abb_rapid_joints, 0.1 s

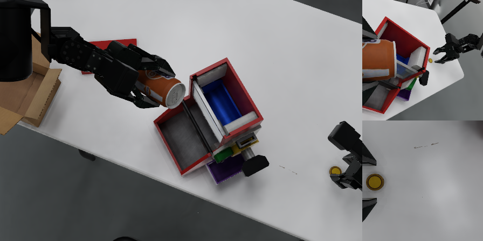R joints -65 -32 94 -60 -27 30 42, 512 -220 53, 5 21 -98, 97 -24 0, 48. L joints 62 122 24 -94 45 -30 -26, 445 217 292, 18 -74 -64, -93 8 -35, 58. Camera 217 66 1075, 23 11 -97, 42 -91 0
T_ROB_R: MoveAbsJ [-64.5,-32.5,93.8,-60.4,-26.7,29.5,42.4], vmax, fine, tool0;
T_ROB_R: g_MoveTo 48.2;
T_ROB_L: MoveAbsJ [61.6,121.7,24.5,-94.1,44.8,-29.8,-25.8], vmax, fine, tool0;
T_ROB_L: g_MoveTo 57.7;

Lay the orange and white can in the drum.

T_ROB_R: g_MoveTo 47.4;
T_ROB_L: MoveAbsJ [62.1,124.9,27.1,-94.6,41.2,-29.0,-24.3], vmax, fine, tool0;
T_ROB_L: g_MoveTo 47.1;
